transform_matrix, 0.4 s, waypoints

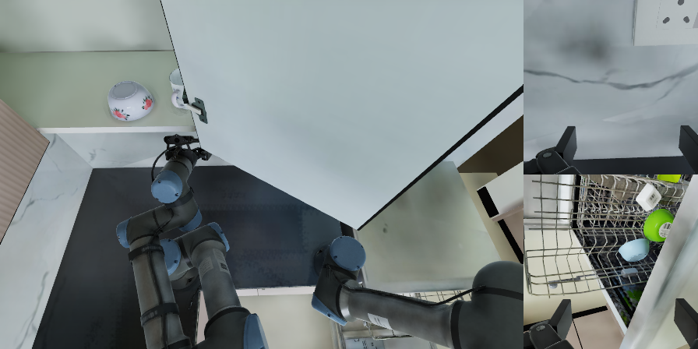R -191 -747 13, 48 -33 -81, 87 23 43, 87. L 374 221 317, 86 -2 -52, -3 -100 0, 88. Camera -196 -12 1069, 50 -1 -86, -3 -100 0
right matrix: -0.051 0.873 0.484 -0.191 0.916 0.234 -0.325 -0.747 -0.397 0.427 -0.812 0.013; gripper: 0.087
left matrix: 0.517 -0.029 0.855 0.374 -0.017 -1.000 -0.024 0.221 0.856 -0.003 -0.518 0.317; gripper: 0.088

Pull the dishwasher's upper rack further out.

right matrix: -0.031 0.904 0.426 -0.265 0.999 0.036 -0.004 -0.741 -0.019 0.426 -0.905 -0.029
